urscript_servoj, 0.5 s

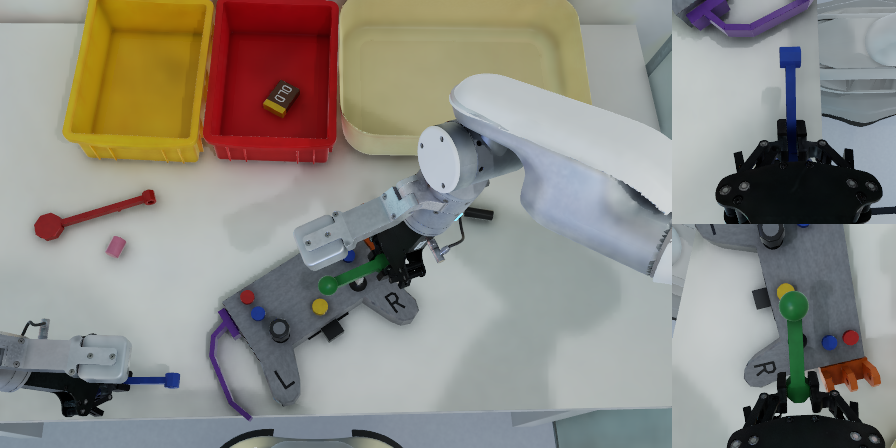R joints 106 31 -118 -89 38 21 61, 411 -74 104, -9 23 -97, 91 41 1, 20. L joints -101 87 123 -119 -30 13 -55, 271 237 56, 0 -52 -85, -100 -2 1, 8. Camera 162 5 857, 37 -3 -93, 2 -100 3
servoj([1.8478, 0.5345, -2.0524, -1.5557, 0.6663, 0.3595, 1.0682]) # right
rq_move(184) # right
servoj([-1.7640, 1.5228, 2.1456, -2.0749, -0.5234, 0.2262, -0.9538]) # left
rq_move(228) # left

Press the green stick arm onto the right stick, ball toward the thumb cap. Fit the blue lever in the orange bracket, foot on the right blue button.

servoj([1.7959, 0.4291, -2.0585, -1.4700, 0.6127, 0.2069, 1.1032]) # right
rq_move(255) # right
rq_move(255) # left
